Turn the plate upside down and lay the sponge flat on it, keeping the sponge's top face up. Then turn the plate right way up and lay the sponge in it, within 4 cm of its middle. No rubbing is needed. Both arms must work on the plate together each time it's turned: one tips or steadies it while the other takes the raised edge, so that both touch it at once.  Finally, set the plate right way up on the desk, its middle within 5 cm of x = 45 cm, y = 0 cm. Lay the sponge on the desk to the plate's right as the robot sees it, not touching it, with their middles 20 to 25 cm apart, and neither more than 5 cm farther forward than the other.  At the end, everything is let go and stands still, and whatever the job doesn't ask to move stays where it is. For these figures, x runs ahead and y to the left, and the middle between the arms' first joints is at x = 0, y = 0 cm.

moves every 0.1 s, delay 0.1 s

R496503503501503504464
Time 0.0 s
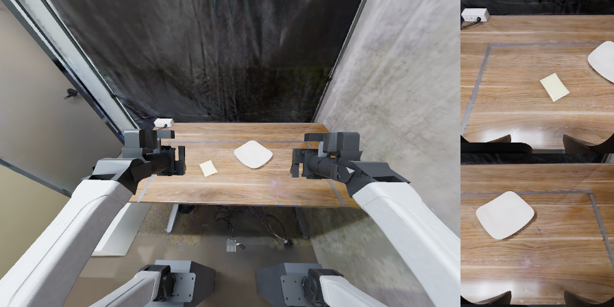C546 R569608328501568573600500498074 L445605329501567574600501499074

R492505506502507507464
R486512511504512513477
R482521513504516517500
R477534514503518520507
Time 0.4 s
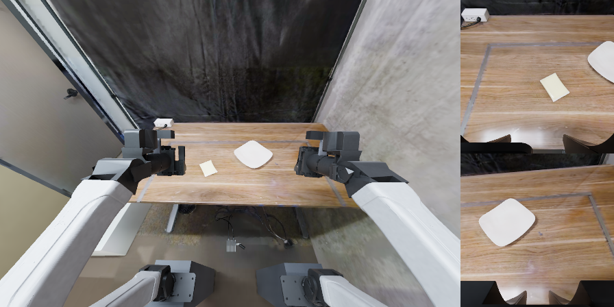C546 R567607331501565576599507493036 L445605329501567574600501499074

R476541516503519521500
R483533514502516517500
R483532518503517517500
R481533522504519519500
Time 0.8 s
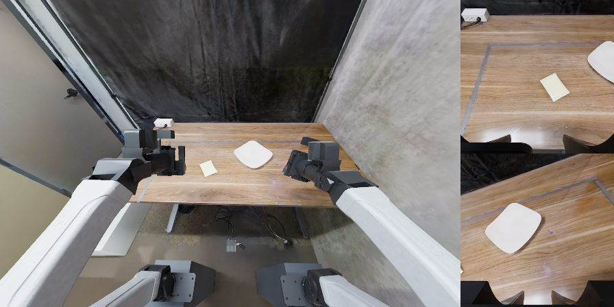C546 R560615334500562579595525480038 L445605329501567574600501499074

R476542523503519521500
R474548522502520523500
R475546523503521524500
R476542524505521524500
